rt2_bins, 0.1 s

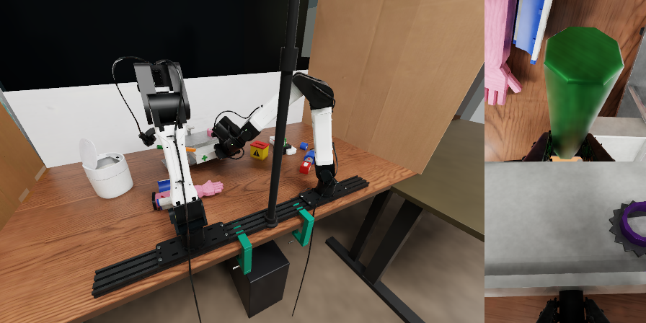R 349 41 108, 76 12 -64, 16 -99 0, 14. L 334 223 193, 3 -18 -98, 99 17 -1, 15. Camera -386 284 528, 77 -37 -51, -43 -90 0

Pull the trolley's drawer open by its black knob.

0 128 128 128 128 128 128 158 128 128 128 128 128 128 255
